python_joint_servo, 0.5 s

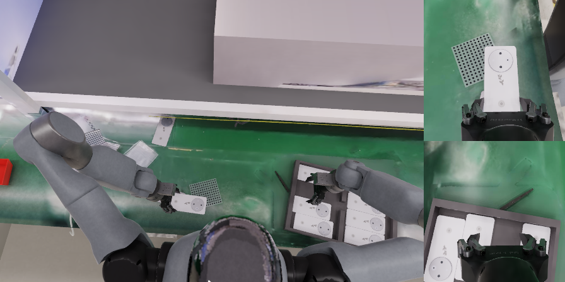R joints -119 -21 40 111 29 -13 -35, 310 -347 66, 4 21 -98, 100 -1 4, 81. L joints 130 51 -34 -127 -57 8 1, 235 185 54, -1 -32 -95, -100 7 -1, 71. Camera 15 35 1279, 38 2 -92, 6 -100 1
right.servo_j([-2.074, -0.372, 0.693, 1.939, 0.501, -0.235, -0.610])
right.gripper.move(0.081)
left.servo_j([2.268, 0.885, -0.599, -2.213, -0.993, 0.139, 0.015])
left.gripper.move(0.071)

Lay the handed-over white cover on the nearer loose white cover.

right.servo_j([-1.806, -0.187, 0.462, 1.828, 0.381, -0.164, -0.722])
left.servo_j([2.189, 0.826, -0.383, -2.153, -0.747, -0.017, 0.078])
left.gripper.move(0.056)
